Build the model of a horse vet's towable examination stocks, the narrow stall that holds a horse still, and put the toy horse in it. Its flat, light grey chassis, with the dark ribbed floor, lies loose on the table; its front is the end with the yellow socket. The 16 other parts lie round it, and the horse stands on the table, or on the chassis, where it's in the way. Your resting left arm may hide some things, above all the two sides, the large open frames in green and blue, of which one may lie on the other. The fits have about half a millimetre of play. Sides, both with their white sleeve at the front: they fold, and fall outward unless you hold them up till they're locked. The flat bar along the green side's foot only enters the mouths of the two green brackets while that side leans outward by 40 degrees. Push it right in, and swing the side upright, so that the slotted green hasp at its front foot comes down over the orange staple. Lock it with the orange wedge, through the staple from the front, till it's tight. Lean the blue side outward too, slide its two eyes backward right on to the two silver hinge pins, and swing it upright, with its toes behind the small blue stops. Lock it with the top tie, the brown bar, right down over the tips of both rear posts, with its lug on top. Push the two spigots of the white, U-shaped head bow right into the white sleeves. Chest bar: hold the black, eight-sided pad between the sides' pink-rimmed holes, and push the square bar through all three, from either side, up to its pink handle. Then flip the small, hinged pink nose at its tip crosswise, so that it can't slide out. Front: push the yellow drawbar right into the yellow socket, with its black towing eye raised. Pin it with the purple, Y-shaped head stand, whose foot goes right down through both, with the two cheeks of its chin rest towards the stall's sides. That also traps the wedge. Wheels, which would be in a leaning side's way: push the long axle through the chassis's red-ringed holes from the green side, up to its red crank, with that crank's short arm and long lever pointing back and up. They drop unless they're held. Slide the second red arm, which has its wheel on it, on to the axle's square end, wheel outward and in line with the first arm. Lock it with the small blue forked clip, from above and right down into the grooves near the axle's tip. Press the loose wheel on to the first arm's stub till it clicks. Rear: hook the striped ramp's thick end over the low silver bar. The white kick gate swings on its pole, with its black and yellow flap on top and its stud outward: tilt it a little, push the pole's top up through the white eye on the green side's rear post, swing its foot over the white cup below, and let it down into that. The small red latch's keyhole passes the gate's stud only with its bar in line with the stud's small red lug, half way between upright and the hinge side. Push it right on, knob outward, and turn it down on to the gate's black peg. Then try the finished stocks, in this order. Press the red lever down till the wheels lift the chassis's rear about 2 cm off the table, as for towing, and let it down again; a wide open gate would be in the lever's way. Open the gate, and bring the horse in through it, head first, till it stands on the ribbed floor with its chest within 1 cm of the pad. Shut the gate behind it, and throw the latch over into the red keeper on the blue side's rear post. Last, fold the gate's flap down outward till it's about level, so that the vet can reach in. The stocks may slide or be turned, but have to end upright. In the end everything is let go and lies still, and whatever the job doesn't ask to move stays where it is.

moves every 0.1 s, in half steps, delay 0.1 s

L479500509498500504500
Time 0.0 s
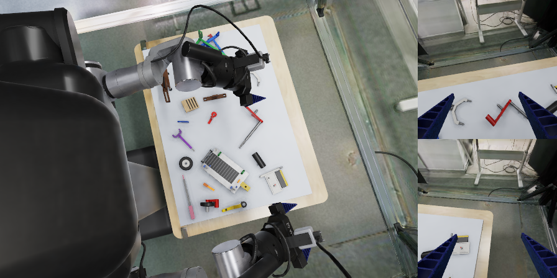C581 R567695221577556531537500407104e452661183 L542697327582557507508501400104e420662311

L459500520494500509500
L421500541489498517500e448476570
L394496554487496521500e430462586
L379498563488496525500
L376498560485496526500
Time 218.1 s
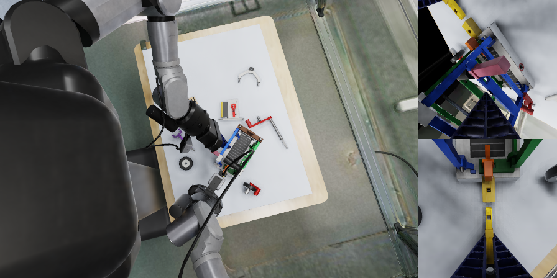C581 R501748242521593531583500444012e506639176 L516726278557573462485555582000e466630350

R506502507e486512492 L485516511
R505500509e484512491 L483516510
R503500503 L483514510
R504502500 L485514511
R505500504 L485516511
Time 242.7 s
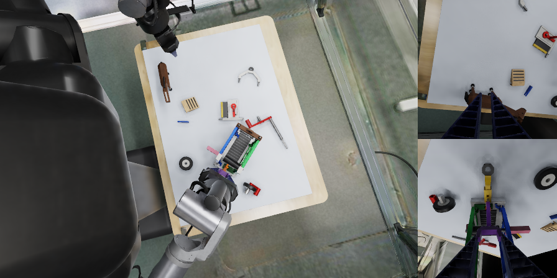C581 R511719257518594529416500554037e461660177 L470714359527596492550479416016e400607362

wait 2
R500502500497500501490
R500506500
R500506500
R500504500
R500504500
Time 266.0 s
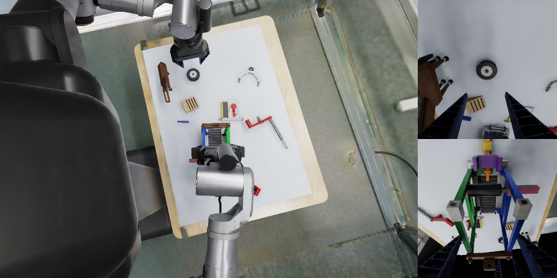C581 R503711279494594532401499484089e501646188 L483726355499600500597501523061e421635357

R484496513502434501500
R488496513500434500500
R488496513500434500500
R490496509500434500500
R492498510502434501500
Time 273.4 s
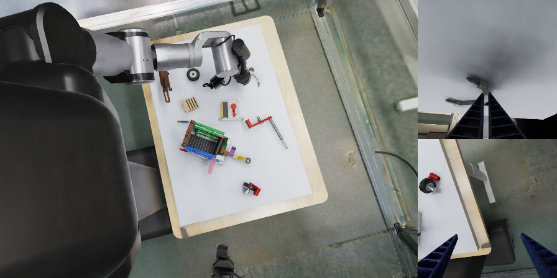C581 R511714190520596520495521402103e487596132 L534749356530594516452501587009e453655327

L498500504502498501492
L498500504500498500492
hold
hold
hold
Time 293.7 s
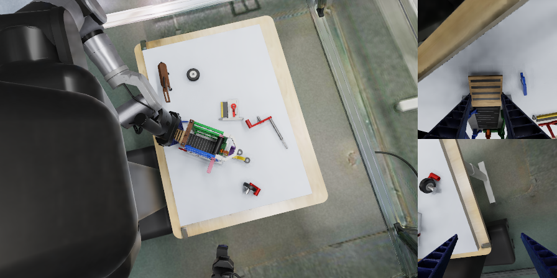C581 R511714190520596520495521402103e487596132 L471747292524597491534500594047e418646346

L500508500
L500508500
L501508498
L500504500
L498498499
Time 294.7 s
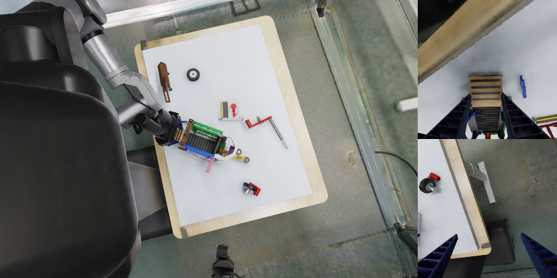C581 R511714190520596520495521402103e487596132 L471747293524597491534500594048e418646346

L503506499
L503506499
L503504497
L503498497
L503490499
L503486499
L503492497
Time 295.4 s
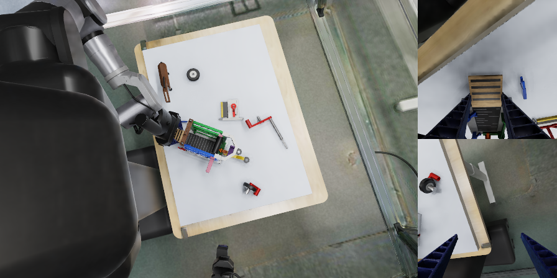C581 R511714190520596520495521402103e487596132 L470747293524597491534500594048e418646346

L503498497
L503502497
L503504497
L503506497
L500500500
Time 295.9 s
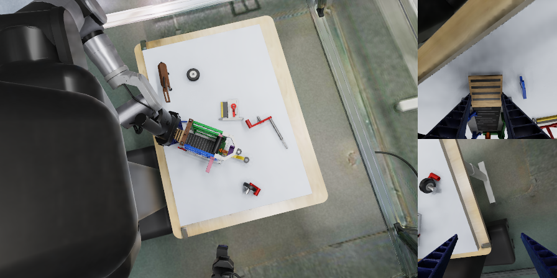C581 R511714190520596520495521402103e487596132 L470748293524597491534500594048e418646346

L500500500
hold
hold
hold
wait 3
L499500502500500500514
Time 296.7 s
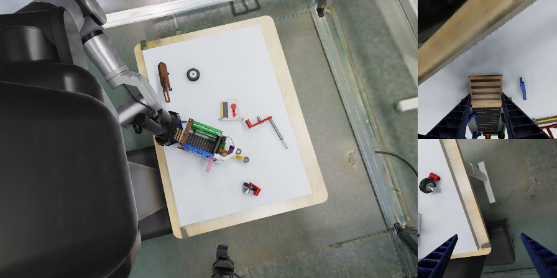C581 R511714190520596520495521402103e487596132 L470748293524597491534500594048e418646346

L497500503500500500508
L497500503500500500506
hold
L497478501
L492460503
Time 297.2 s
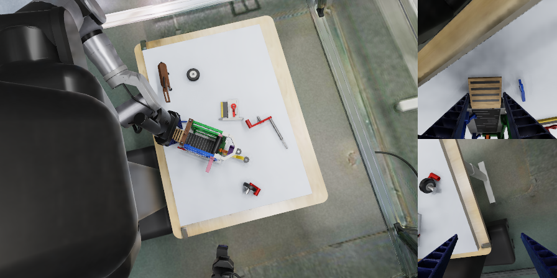C581 R511714190520596520495521402103e487596132 L469747294524597492534500594055e418644348

L490436513500506500500
L490418524500514500500
L488422556505532504500
L488432582509546506500
L489448601510554506500
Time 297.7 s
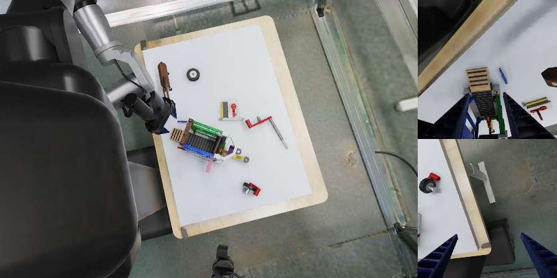C581 R511714190520596520495521402103e487596132 L465732303519598491549499587055e419630359

L483462601511556509500
L483478605512556507500e524404531
L482492603511554509500
L484500604511548509500
L487500596510546506500
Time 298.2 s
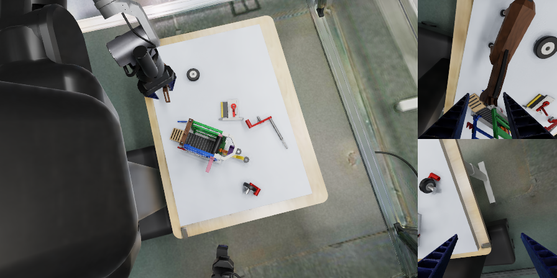C581 R511714190520596520495521402103e487596132 L459725329506600494586498551055e426605370

L488498583511540505500
L490498572509534506500
L494500547505524504500
L499500534504514502500
L499500513502506501500
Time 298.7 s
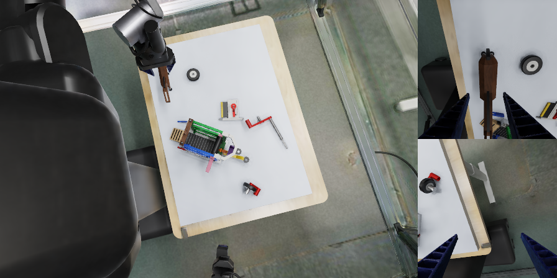C581 R511714190520596520495521402103e487596132 L455725347500600500598500522055e428597371

L504498506
L503498497
L504500495
L503500497
L503500497
L503498497
L503498497
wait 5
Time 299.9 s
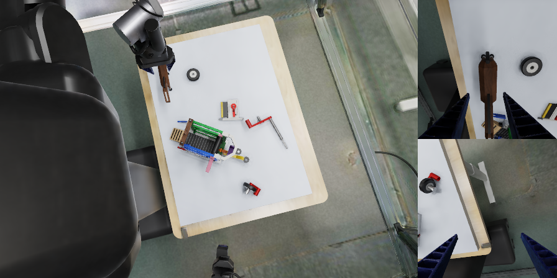C581 R511714190520596520495521402103e487596132 L455725348500600501598500520055e428597371

hold
L503506499498500499492
L503512499498500499492
L501514498
L499514497
L498514499
L496516498
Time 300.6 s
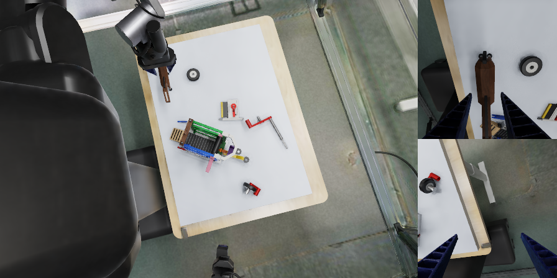C581 R511714190520596520495521402103e487596132 L457728348501600500598499520048e429600371

L496516500
L496516500
L496516500
L496516498
L496516498
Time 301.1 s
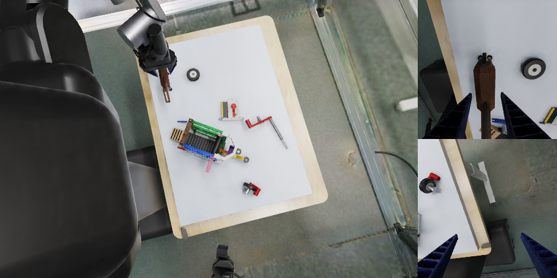C581 R511714190520596520495521402103e487596132 L457731348501600500598499520048e429602371

L496514500
L496512500
L496510500
L496508498
L496504500
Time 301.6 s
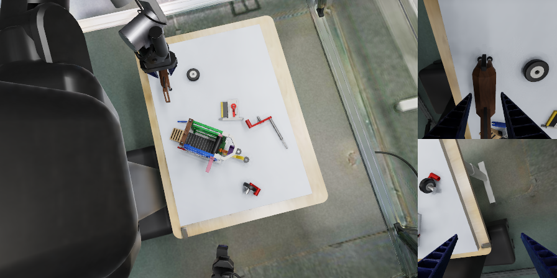C581 R511714190520596520495521402103e487596132 L457733348501600500598499520048e430605370

L496502500
L496502500
L496502500
L496502500
hold
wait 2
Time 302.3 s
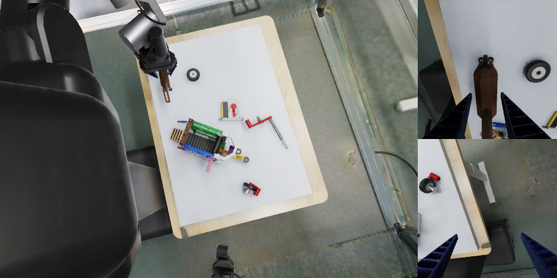C581 R511714190520596520495521402103e487596132 L456734348500600500598500520048e430605370

L501502498499500502460
L501502498499500502460
L503500499500500500466
L502500501500500500468
L502500501500500500468
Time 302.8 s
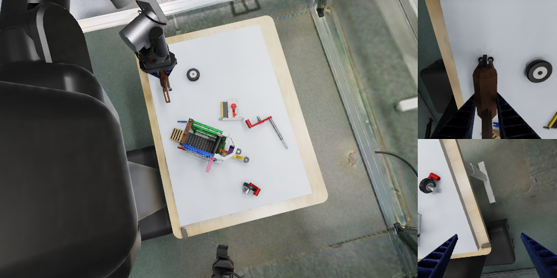C581 R511714190520596520495521402103e487596132 L456734348500600500598501520032e430604370

L502500501500500500468
L502476501
L502454501
L529460518501472498490
L556474532501446498490
L573486549503436499490
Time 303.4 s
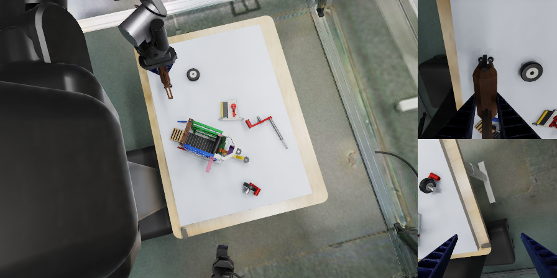C581 R511714190520596520495521402103e487596132 L458728349499600499594501534032e430600371

L578494553503432499490
L578498551501430498490
L578498553501430498490
L577498555503428499490
L578498551503428499490
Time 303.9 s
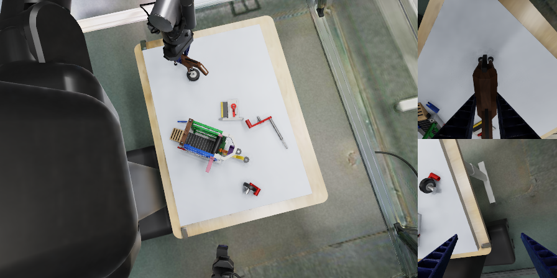C581 R511714190520596520495521402103e487596132 L476727362499600499554501584032e435604370

L577496551501430498490
L578496551501430498490
L578496553503430499490
L578496551503430499490
L574496552501430498490
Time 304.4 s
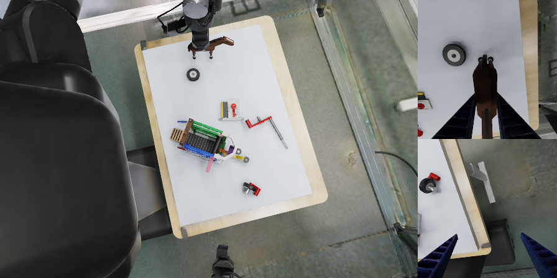C581 R511714190520596520495521402103e487596132 L495727374499600500491500600032e444612368

L573496549501432498490
L548518535501456498490
L528538516501480498490
L506536507500492500490
L506522502
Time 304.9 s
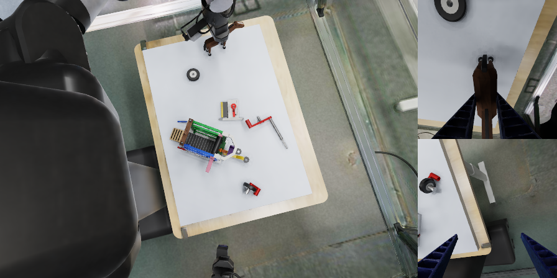C581 R511714190520596520495521402103e487596132 L506732382499600500454500589032e455621361

L505508504
hold
hold
hold
hold
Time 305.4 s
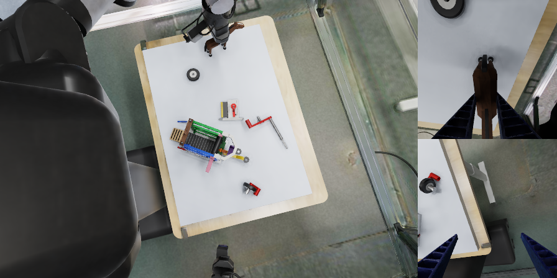C581 R511714190520596520495521402103e487596132 L506734383500600500453500588032e456623360

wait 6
L500500500500500500540
L499500502500500500540
L499500502500500500540
L499500502500500500540
L498478499500500500525
L498456499500500500511
